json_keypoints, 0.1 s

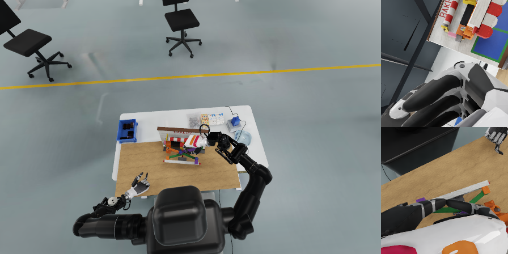R 368 -24 344, -36 25 -90, 41 91 9, 0, tips -23 132 185, -25 158 191, -32 130 140, -50 131 137, -69 135 136. L 305 278 144, 87 -34 35, 20 -40 -89, 43, tips 25 116 191, 27 177 196, 33 132 138, 50 134 137, 68 137 134. Camera 8 -25 1314, 49 -1 -87, -2 -100 0
{"right": {"points": [411.2, -54.1, 451.9, 364.0, -32.6, 343.2, 372.2, -14.5, 345.1], "thumb": [-23.2, 132.2, 184.6], "index": [-24.7, 157.6, 190.8], "middle": [-32.5, 129.8, 140.0], "ring": [-50.0, 130.8, 137.4], "little": [-69.3, 135.4, 136.0]}, "left": {"points": [200.8, 319.2, 102.6, 311.6, 265.2, 116.1, 299.2, 290.6, 172.4], "thumb": [25.4, 116.0, 191.3], "index": [26.7, 177.1, 196.4], "middle": [32.8, 132.1, 138.5], "ring": [49.8, 134.0, 136.9], "little": [68.3, 136.7, 134.5]}}

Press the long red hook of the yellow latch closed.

{"right": {"points": [414.4, -21.8, 464.8, 382.7, -22.2, 348.6, 388.6, -3.1, 348.7], "thumb": [-23.2, 132.0, 184.7], "index": [-24.6, 157.3, 190.7]}, "left": {"points": [199.9, 318.6, 102.4, 311.5, 263.4, 112.8, 298.0, 291.5, 174.9], "thumb": [25.4, 116.1, 191.3], "index": [26.7, 176.9, 196.4]}}
